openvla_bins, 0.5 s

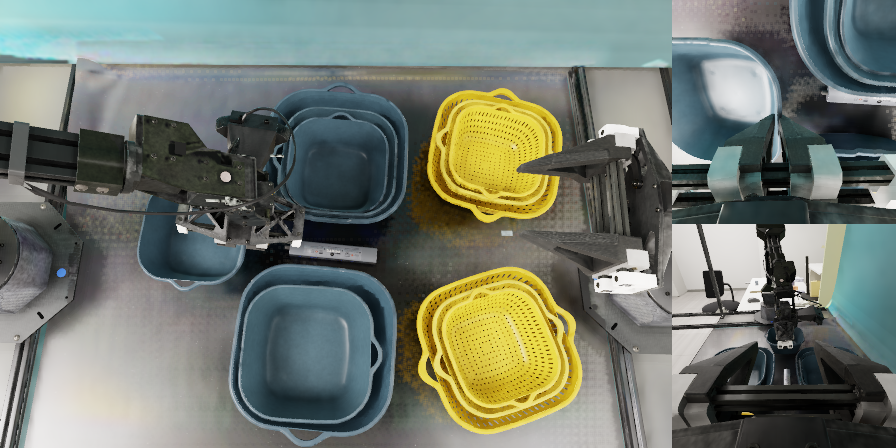R 186 -22 442, -100 -8 3, 9 -95 30, 61. L -129 16 658, -16 26 95, 98 13 13, 2. Camera 716, 3 -29 -96

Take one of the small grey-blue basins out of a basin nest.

128 128 128 128 128 128 255 128 128 128 128 128 128 0
